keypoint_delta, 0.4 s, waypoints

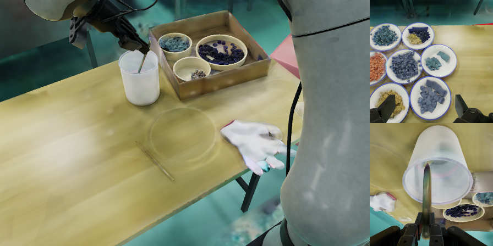R -110 511 702, 63 77 12, -23 4 97, 14. L -516 298 136, -25 87 42, 85 -1 53, 88. Camera 702, 0 76 65, 100 -1 0

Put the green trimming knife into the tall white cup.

R485545509504493521511490495
